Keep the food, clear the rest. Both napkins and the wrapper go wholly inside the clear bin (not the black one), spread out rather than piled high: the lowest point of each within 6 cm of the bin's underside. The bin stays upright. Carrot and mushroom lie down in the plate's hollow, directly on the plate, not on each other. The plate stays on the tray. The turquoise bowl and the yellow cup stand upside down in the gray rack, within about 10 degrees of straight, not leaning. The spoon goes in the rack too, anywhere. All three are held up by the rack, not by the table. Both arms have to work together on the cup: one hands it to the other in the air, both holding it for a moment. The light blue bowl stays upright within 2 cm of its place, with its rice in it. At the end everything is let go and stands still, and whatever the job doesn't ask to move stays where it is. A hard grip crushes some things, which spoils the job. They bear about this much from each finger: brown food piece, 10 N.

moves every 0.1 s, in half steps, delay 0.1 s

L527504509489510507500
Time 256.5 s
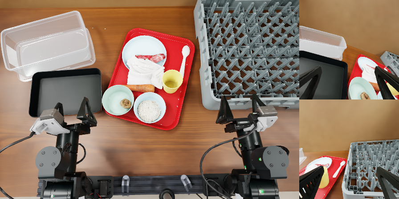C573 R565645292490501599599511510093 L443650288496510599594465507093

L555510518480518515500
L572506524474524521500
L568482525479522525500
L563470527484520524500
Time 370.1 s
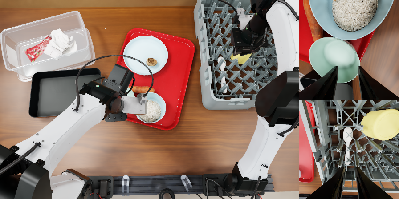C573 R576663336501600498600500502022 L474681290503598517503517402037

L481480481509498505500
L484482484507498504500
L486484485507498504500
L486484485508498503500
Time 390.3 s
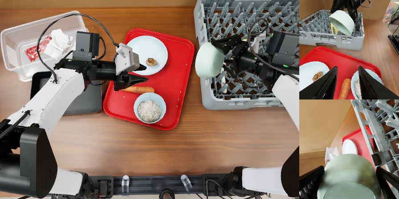C573 R559656333444558558553580472091 L497653312590543510512498401038

R590456509511500442490 L489550515508510532500
R587458510506496443490 L489550513506510532500
R589466511504492444490 L490550511506510532500
R589480511498492444490 L491552509504510531500
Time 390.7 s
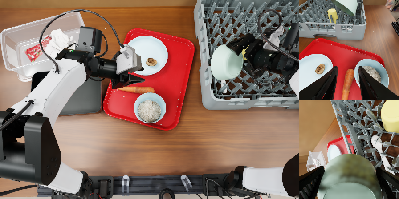C573 R573654332462574556571562467091 L494659313583555507508501400038

R590494507491490446490 L493552508503512530500
R590494507487488449490 L494552506500512532500
R590490509484484453490 L494552506500512532500
R590490507484480454490 L492552506500510532500
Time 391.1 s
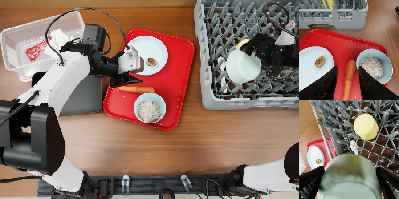C573 R587656330478588543584539463091 L493665315574567503503501400038

R588490508480476458490 L492554506500510532500
R587492506478476459490 L491554503499510534500
R589494506478474459490 L491554503497512533500
R585496505479476461490 L491552503498510531500
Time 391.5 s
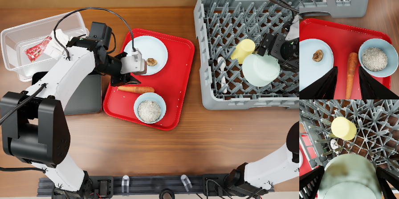C573 R601658329492596525593517466091 L491671315564577500498501400038

R563492506487480470490 L495542503499508523500
R551500506494486479490 L496534499497506520500
R542504508498488487490 L499528497497506516500
R537508508499492491490 L499526497497506514500
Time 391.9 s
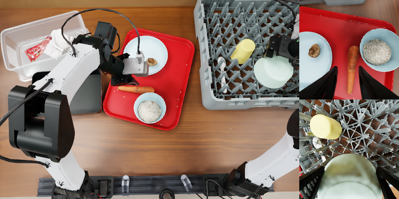C573 R609661328501599517596504472091 L489675316556583498495501400038

R532508511500492494490 L501526498496504511500
R525502513504494495490 L501524496496504511500
R520496515506494496490 L503522497497504509500
R518494515506494496490 L504520495495504509500
